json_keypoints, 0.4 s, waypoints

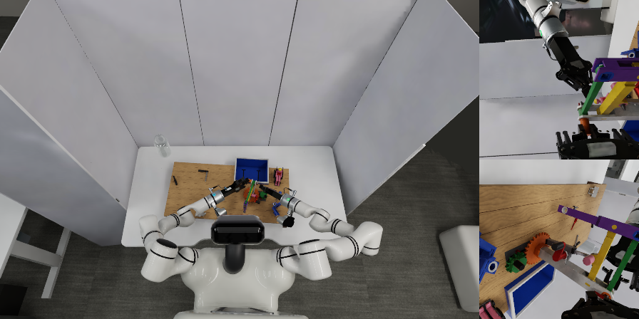R 384 -122 255, 62 68 -41, -15 61 78, 0. L 405 -48 273, 50 -86 2, 2 -1 -100, 13. Camera -162 13 1510, 48 -2 -87, -1 -100 2
{"right": {"points": [309.9, -202.7, 303.7, 385.3, -127.6, 247.3, 382.3, -115.5, 262.9]}, "left": {"points": [344.4, 55.9, 271.1, 405.0, -48.0, 256.5, 404.3, -47.8, 289.6]}}

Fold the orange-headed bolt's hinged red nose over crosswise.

{"right": {"points": [300.9, -213.7, 308.8, 376.2, -138.9, 252.1, 373.3, -126.7, 267.7]}, "left": {"points": [344.3, 55.8, 271.2, 404.8, -47.9, 263.0, 404.4, -47.8, 283.0]}}
